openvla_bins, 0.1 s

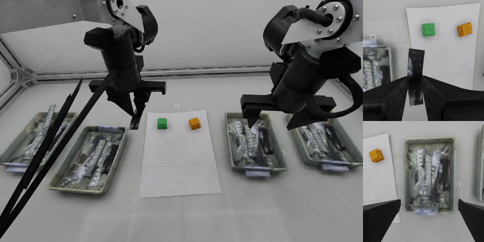R 204 9 408, 4 55 83, 100 4 -7, 87. L -114 -20 446, 2 68 73, 100 4 -7, 21. Camera 456, -3 -68 -73

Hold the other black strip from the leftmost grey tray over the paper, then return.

128 128 128 128 128 128 254 117 129 131 128 128 128 30
